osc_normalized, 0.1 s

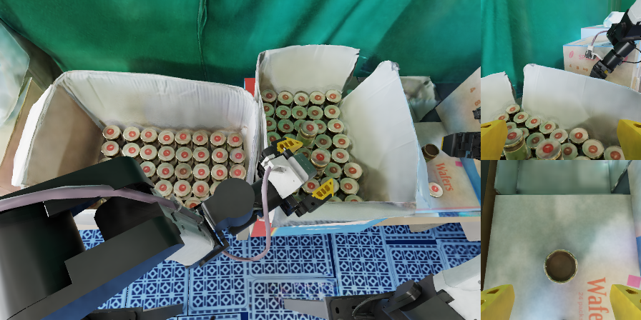R 387 -616 306, 63 1 -78, 1 -100 0, 66. L 258 -148 462, 51 -86 5, -85 -52 -6, 80. Camera 53 5 888, 46 -5 -89, -5 -100 3

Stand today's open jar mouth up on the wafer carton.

done
